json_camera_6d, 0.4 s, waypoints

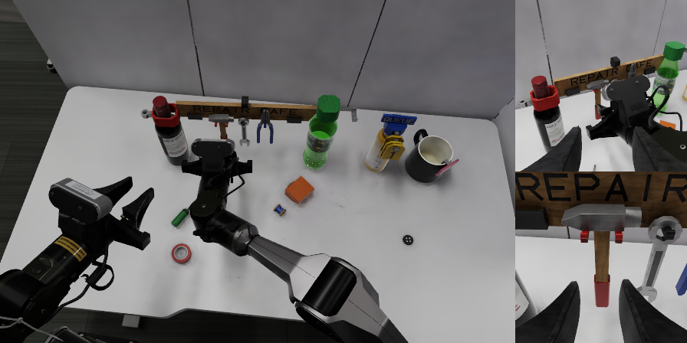R -82 -57 900, 1 -65 76, 100 2 0, 26. L -193 31 653, 44 -59 68, 88 41 -22, 36. Camera 938, 0 -46 -89
{"right": {"position": [-0.082, -0.057, 0.900], "rotation": [0.010, -0.759, -0.651, 1.000, 0.017, -0.004], "gripper": 0.026}, "left": {"position": [-0.193, 0.031, 0.653], "rotation": [0.149, -0.699, -0.699, 0.884, 0.411, -0.223], "gripper": 0.036}}

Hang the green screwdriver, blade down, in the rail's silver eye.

{"right": {"position": [-0.081, -0.051, 0.893], "rotation": [0.010, -0.757, -0.653, 1.000, 0.027, -0.016], "gripper": 0.026}, "left": {"position": [-0.193, 0.031, 0.653], "rotation": [0.149, -0.699, -0.699, 0.884, 0.411, -0.223], "gripper": 0.036}}
